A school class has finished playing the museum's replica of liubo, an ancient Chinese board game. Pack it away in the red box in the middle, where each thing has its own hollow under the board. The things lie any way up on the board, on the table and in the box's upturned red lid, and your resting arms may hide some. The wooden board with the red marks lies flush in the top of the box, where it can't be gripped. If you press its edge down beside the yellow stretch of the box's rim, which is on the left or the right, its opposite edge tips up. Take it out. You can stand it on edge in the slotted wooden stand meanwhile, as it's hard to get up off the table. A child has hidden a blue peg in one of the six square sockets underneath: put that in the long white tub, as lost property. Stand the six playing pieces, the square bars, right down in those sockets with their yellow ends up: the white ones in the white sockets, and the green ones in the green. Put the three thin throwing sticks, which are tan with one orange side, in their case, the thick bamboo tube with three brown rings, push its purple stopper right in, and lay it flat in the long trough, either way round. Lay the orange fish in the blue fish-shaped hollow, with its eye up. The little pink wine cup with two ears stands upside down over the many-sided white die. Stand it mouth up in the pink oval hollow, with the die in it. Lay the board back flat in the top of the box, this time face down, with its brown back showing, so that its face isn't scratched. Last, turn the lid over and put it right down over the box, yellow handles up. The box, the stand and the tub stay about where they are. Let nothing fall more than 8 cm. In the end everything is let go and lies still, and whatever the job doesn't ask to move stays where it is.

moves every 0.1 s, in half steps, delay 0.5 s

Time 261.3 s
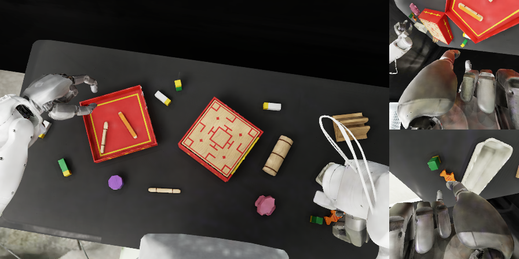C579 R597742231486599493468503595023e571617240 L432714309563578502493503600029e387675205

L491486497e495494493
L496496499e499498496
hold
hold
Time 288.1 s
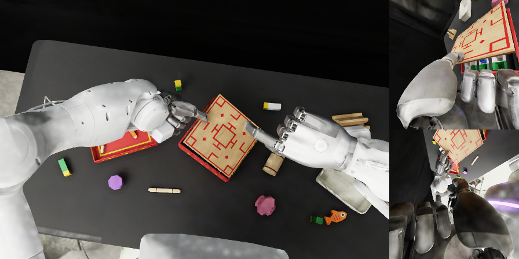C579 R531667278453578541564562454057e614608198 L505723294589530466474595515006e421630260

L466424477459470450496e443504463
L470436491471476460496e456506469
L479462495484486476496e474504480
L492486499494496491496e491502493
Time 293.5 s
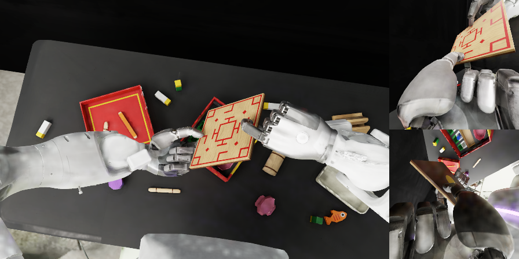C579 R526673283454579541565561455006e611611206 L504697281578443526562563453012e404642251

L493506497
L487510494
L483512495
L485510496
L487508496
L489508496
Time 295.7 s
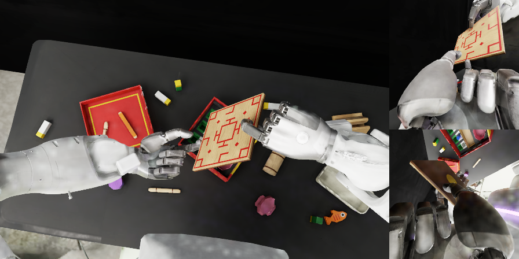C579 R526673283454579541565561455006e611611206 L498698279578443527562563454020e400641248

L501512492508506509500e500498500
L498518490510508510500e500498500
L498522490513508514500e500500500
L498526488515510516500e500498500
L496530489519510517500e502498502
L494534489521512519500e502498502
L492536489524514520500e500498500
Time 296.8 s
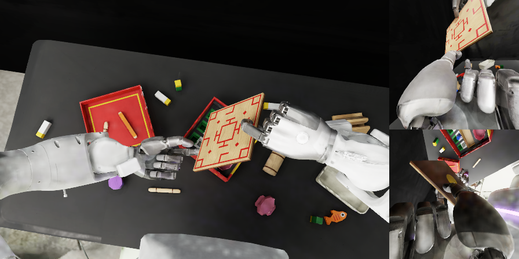C579 R526673283454579541565561455006e611611206 L497706275588454508545580460020e400641249

L474546502537518526500e500496502
L471548507539518526500e500496502
L469546511542518523500e502498502
L468544514544520523500e502498502
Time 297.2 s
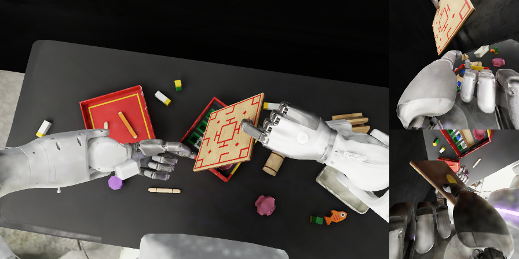C579 R526673283454579541565561455006e611611206 L495714273595470489526593474020e400640249

L467540518544522523500e500496502
L466538524546524523500e500496502
L464534526548524522500e502496502
L464530528548526520500e500496502
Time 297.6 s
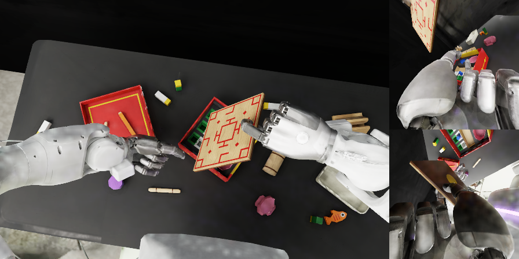C579 R526673283454579541565561455006e611611206 L489725273595494471506600500020e401639249

L467524532550528518500e500496502
L469520532549528516500e502496502
L469516532549530514500e502496502
L471512529547534512500e502498502
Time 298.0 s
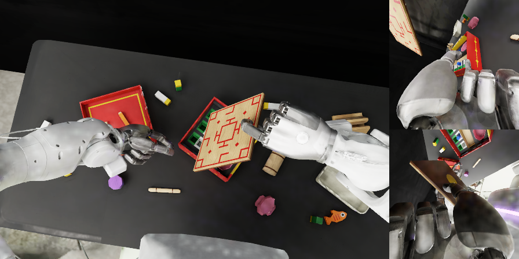C579 R526673283454579541565561455006e611611206 L482733277587523457492594534020e401639249

L474510527545536513500e500498502
L476508526545536513500e500496502
L478504524542536511500e502496502
L479502520540538509500e500496502
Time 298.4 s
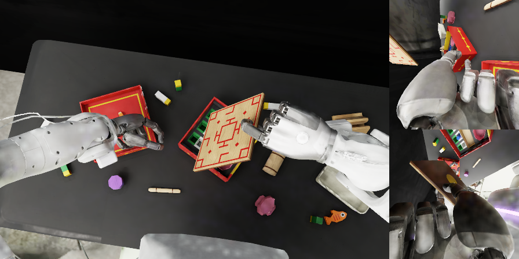C579 R526673283454579541565561455006e611611206 L474738284573551454492573568020e401638249

L480502516538540510500e500496500
L482502511536540510500e500496502
L483502509534540508500e502496502
L483502507530540507500e502498502
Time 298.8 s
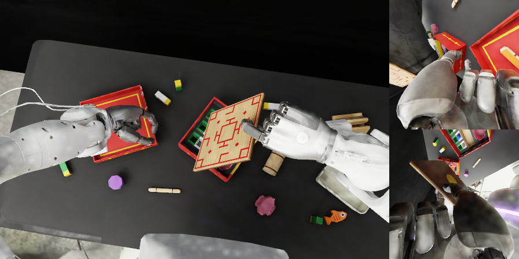C579 R526673283454579541565561455006e611611206 L468741289554573458508545589020e402637250

L482502503526538508500e500498500
L482502501524536508500e500496500
L482502501522536508500e500496500
L484502499519534507500e500498502
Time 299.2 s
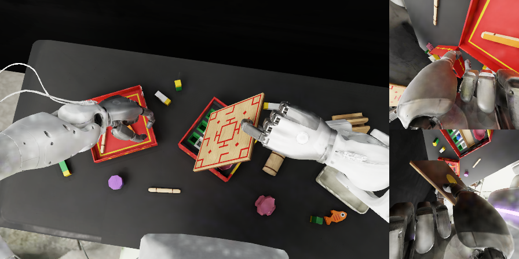C579 R526673283454579541565561455006e611611206 L464741292537587467533521592020e402636250

L483504497517532507500e502498502
L483504497515530508500e502498502
L485502496513526506500e500498500
L485504496509522505500e500498500
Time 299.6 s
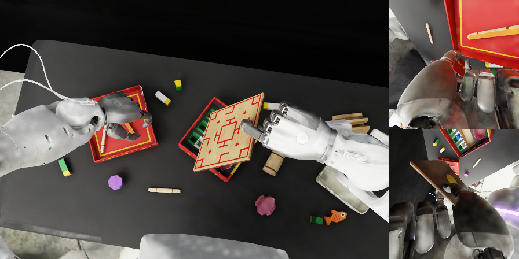C579 R526673283454579541565561455006e611611206 L460742293523594476557507582020e402636250

L487504498507518505500e500500500
L491502497507514505500e500498500
L493502497504510501500e500498500
L496502499502506500500e500500500
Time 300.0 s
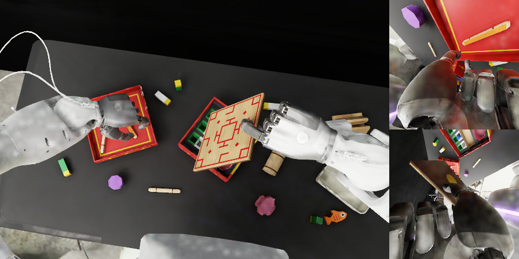C579 R526673283454579541565561455006e611611206 L456743292513598484575501567020e402635250

Le500500500
hold
hold
hold
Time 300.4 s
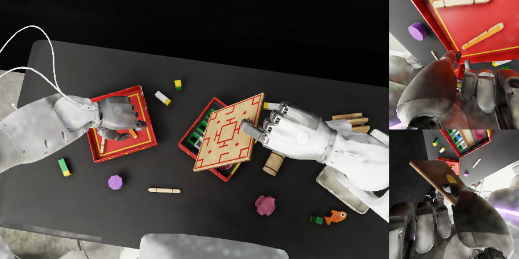C579 R526673283454579541565561455006e611611206 L454743292508599488582500557020e402635250

hold
R516518513495508497497e497500505
R567562545484528487497e492498514
R634612575473556470497e485494521
R701640582468574455497e480492528
R755636566470582442497e477490530
R780608538475582435497e475490531
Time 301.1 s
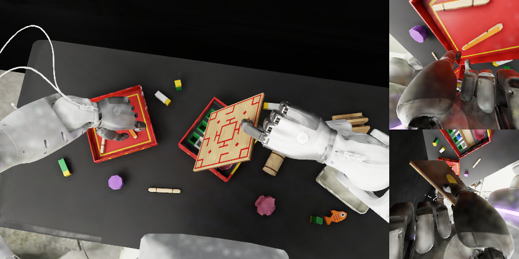C579 R527674283455580541565560454006e611611206 L454743292508599489583500555020e402635250

R770562511483572438497e476490526
R723522497491554447497e481492521
R637502493494532465497e488496514
R548498498498512486497e495498505
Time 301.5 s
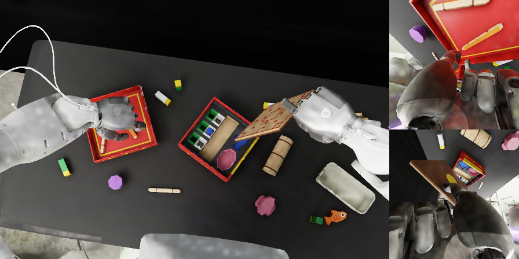C579 R562699298496594534548532418006e608610210 L454743292508599489583500555020e402635250

R508498501
hold
hold
hold
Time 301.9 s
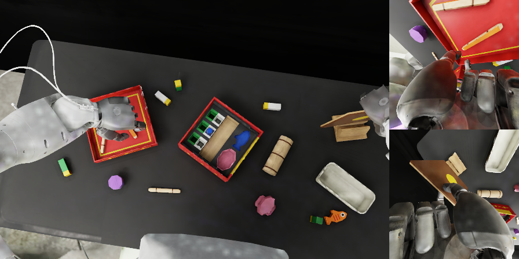C579 R613711300547587513512509401006e604608215 L454743292508599489583500555020e402635250

hold
R500512500
R500524500
R498530500
R498528502
R498520502
R498520500
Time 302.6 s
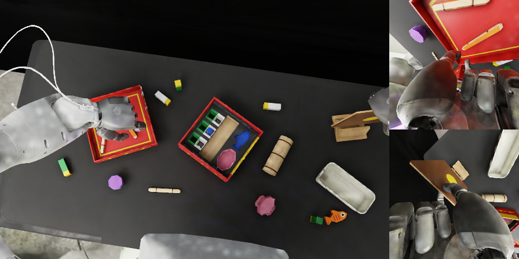C579 R617711299550586511509508401006e603609216 L454743292508599489583500555020e402635250

R500526500
R500520500
R498520500
R498524500
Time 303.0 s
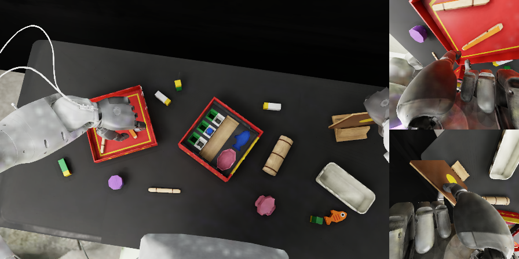C579 R617716299550586511509508401006e602612218 L454743292508599489583500555020e402635250

R500520500
R500508500500500500521
R498502500500500500521
R498500500500500500514
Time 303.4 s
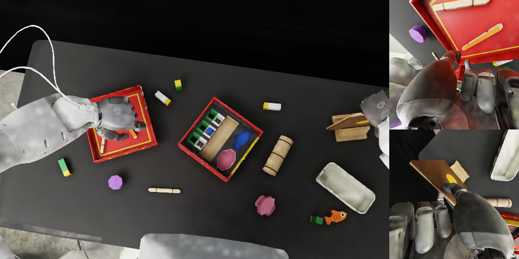C579 R617720299550586511509508401006e602615220 L454743292508599489583500555020e402635250

hold
hold
hold
hold
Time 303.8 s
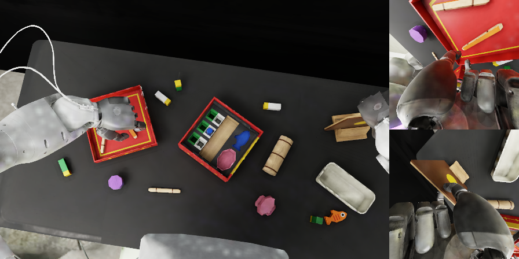C579 R617723299550586511509508401014e602617221 L454743292508599489583500555020e402635250

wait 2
R494490499
R487480498
R487474498
R489474498
R489476496
R493486497
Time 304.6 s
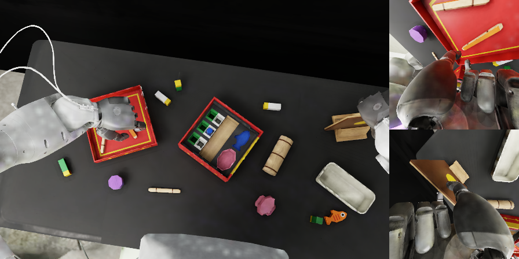C579 R617723299550586511509508401022e602616221 L454743292508599489583500555020e402635250

R498484500
R500476500
R502472500
R502472500
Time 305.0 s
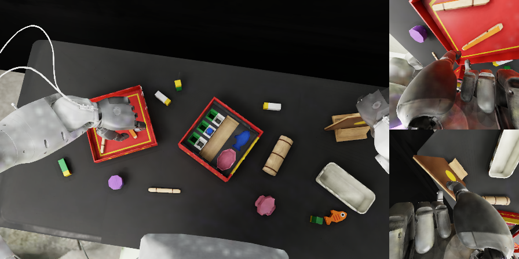C579 R614718299550586511509508401022e602612219 L454743292508599489583500555020e402635250

R500482500
R500482500
R502476498
R502472500
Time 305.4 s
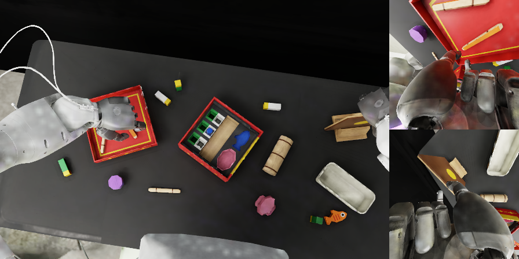C579 R613714299550586511509508401022e602609218 L454743292508599489583500555020e402635250

R500472500
R500482498
R500494500
R502500500
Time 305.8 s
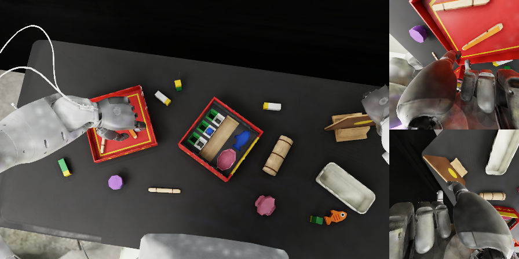C579 R613709299550586511509508401022e602606216 L454743292508599489583500555020e402635250

hold
hold
hold
R488508502499500504500e499504504
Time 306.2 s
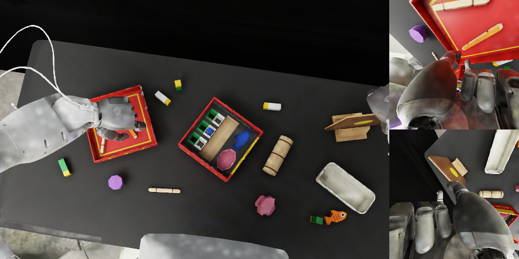C579 R613704299550586511509508401022e603604214 L454743292508599489583500555020e402635250

R451528510498496513500e495518517
R402556519494490523500e488536535
R359580520492488536500e480554550
R320596514490486546500e473572555
R289602501487486553500e467590556
R272600486484490560500e464602549
R270588472482494564500e460610539
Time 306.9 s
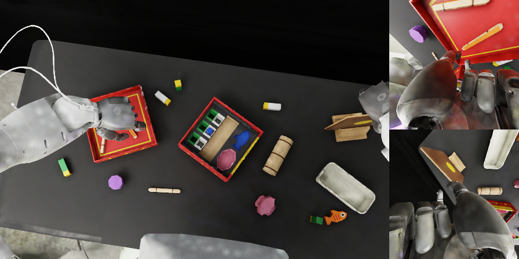C579 R606708301544589511511507401022e601607217 L454743292508599489583500555020e402635250

R281568464484498564500e460608527
R305548462486502559500e460602515
R338532465486506551500e465588506
R384520471488506539500e472566501
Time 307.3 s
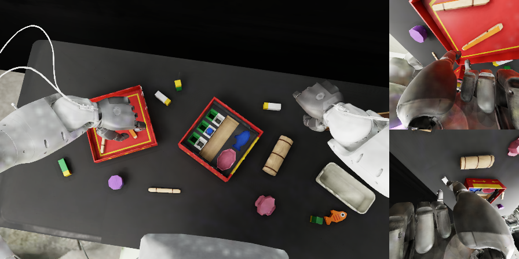C579 R565728303508599506517505402022e596623227 L454743292508599489583500555020e402635250

R434510481492504522500e484540499
R474504492497502509500e494516499
R496500499
hold
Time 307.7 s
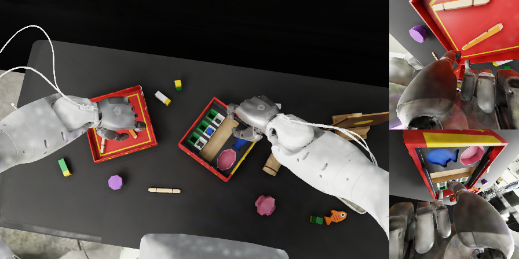C579 R521740297464593496516502401022e588643233 L454743292508599489583500555020e402635250

hold
hold
hold
R498512502
